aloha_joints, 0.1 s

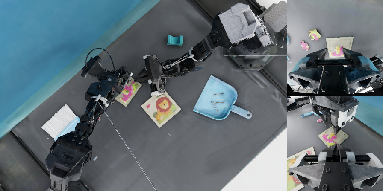R joints -20 26 44 14 -38 -5, 189 -42 16, 43 73 -52, 86 -50 1, 0. L joints 27 32 -3 -1 59 -73, 210 39 27, 0 -2 -100, 18 -98 2, 58. Camera -37 123 1396, 12 -10 -99, -67 -74 0
[0.467, 0.560, -0.045, -0.011, 1.029, -1.277, 0.85, -0.341, 0.459, 0.763, 0.246, -0.672, -0.092, 0.00]

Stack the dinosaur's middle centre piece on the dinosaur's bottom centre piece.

[0.448, 0.586, -0.106, -0.017, 1.053, -1.284, 0.86, -0.341, 0.456, 0.760, 0.250, -0.647, -0.095, 0.00]
